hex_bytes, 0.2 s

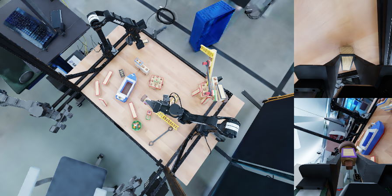R 3 889 201, -90 6 44, 21 93 29, 31. L -65 1082 750, 23 97 9, -39 0 92, 31. Camera 1109, 0 97 24, 100 0 0

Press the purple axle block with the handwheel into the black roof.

800800800800800800FFF7BF7D47398027E284AFFF
